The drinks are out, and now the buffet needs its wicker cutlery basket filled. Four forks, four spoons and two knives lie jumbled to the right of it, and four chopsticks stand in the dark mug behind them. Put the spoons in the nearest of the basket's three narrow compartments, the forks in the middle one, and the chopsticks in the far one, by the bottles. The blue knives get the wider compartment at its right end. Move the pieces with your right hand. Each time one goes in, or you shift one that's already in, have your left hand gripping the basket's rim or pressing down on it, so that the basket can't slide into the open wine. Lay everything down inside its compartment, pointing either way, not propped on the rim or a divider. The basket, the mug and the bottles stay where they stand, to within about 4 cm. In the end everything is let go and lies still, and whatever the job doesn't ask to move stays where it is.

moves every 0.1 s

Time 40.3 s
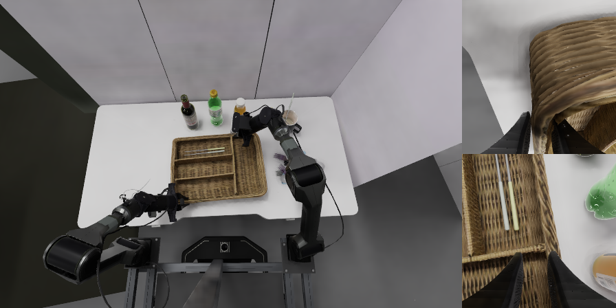C570 R508725356445583510508493599019 L457739286551585516491487599017

R540491515504506504500
R540491514504507504500
R540491514504507504500
R540491513504506504500
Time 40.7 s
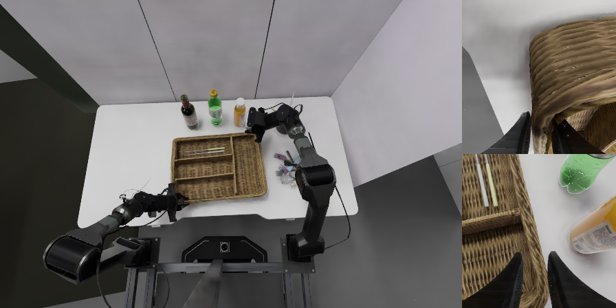C570 R521723361442580517516490598019 L457739286551585516491487599017

R540491513505506504500
R539491513504506504500
R539491512504506504500
R539491512504506504500
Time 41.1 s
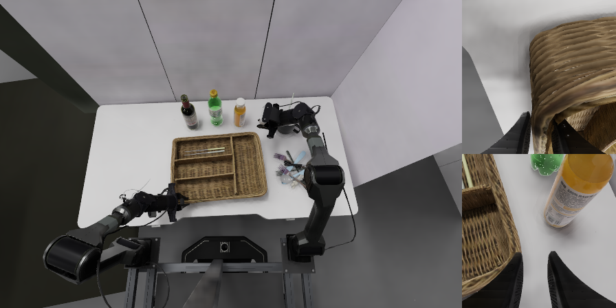C570 R535721367440576526525487596019 L457739286551585516491487599017

R539491513504505505500
R539491513503505505500
R538492513503505505500
R525495507502503504500
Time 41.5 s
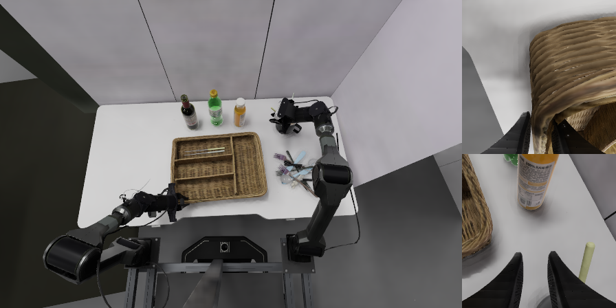C570 R548719372439572533533485593019 L457739286551585516491487599017

R522496506502502504500
R522496506501502503500
R521496507501502503500
R515497504
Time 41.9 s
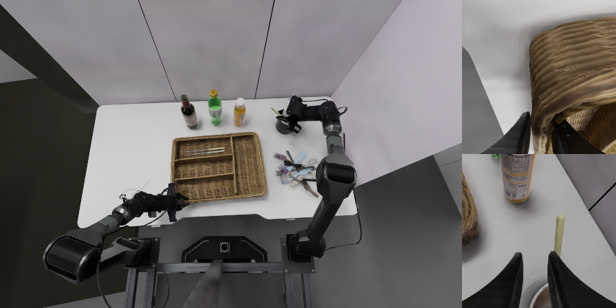C570 R555718375438569537537485592019 L457739286551585516491487599017

R513498503501501502500
R511498503501500502500
R511497503501500502500
R511497502
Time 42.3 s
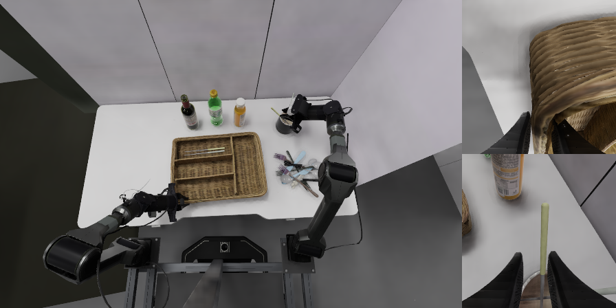C570 R558717376437568538539485591019 L457739286551585516491487599017

R509498502501500502500
R508498501
R508498502501500502500
R508498501
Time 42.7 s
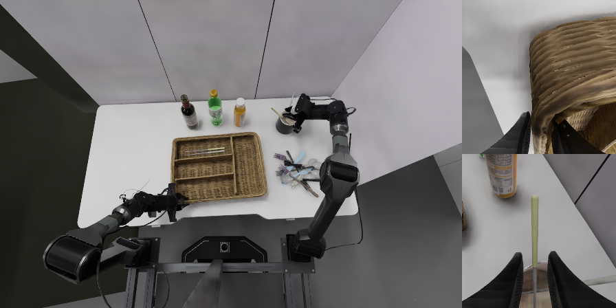C570 R561717377436566539540484590019 L457739286551585516491487599017

R505498500
R503499499
hold
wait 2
R498501500499499501510
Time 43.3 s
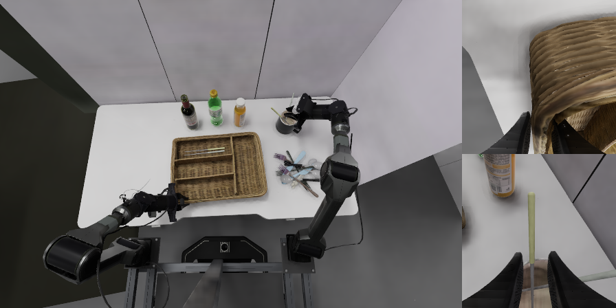C570 R562717377436566540540485590022 L457739286551585516491487599017

R496503501499499501510
R492508503498499500505
R488511505497499500500
R484515507497498500500
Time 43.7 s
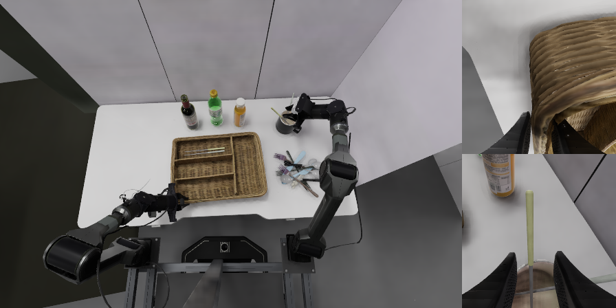C570 R561719379435566538539486591029 L457739286551585516491487599017

R481516507497498499500
R483515506497498499500
R490510503
R493508504
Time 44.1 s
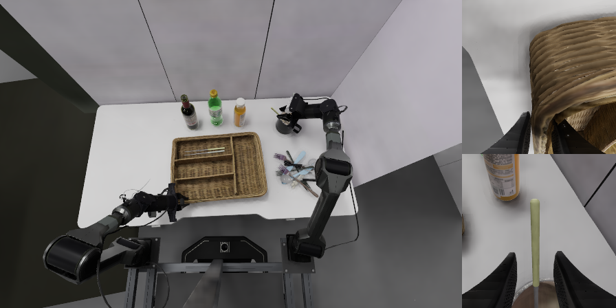C570 R556723380434566535537489592029 L457739286551585516491487599017

R494508504
R493508505
R492508505
R493508505
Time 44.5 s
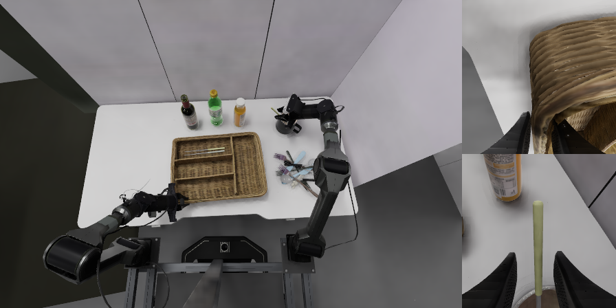C570 R554725381434567534537490592029 L457739286551585516491487599017

R493507505
R494507505
R495505504
R497503503
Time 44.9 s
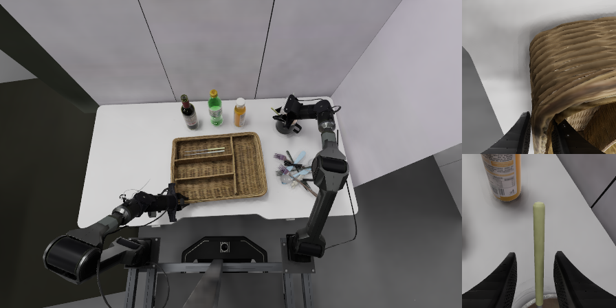C570 R552727381434567534537490592029 L457739286551585516491487599017

R498501503
R499500503
R499500502
R498500502
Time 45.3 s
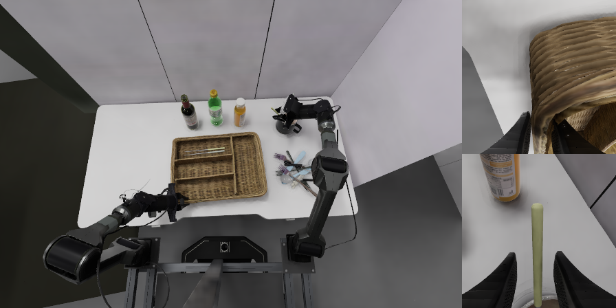C570 R552727382434567534537489592029 L457739286551585516491487599017

R498501501
R499501501
hold
hold
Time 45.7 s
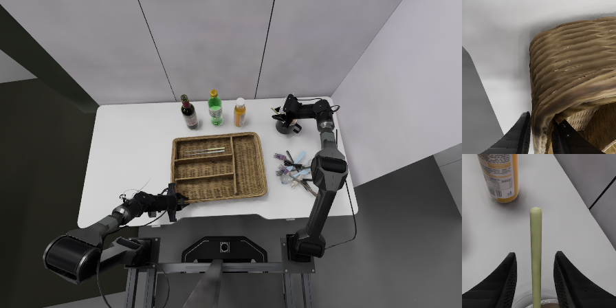C570 R552727382434567534537489592029 L457739286551585516491487599017

hold
R500500500500500499470
R500500500500500499470
R500500500500500500486
